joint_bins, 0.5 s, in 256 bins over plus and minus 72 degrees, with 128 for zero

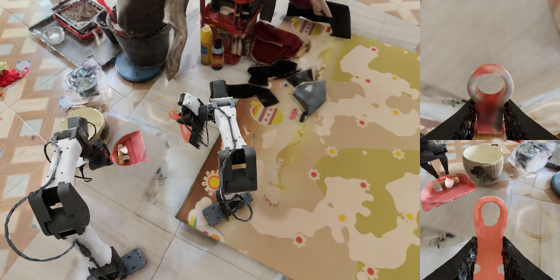R joints -23 80 62 -45 -57 -59, 334 -214 221, 55 67 -49, 77 -64 0, 28. L joints -15 111 92 -65 13 -96, 370 97 108, 4 -24 -97, 98 -15 8, 30. Camera -185 -43 1027, 42 -24 -88, -50 -87 0

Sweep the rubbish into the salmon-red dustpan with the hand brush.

98 138 127 111 161 92 0 136 127 149 118 122 128 0
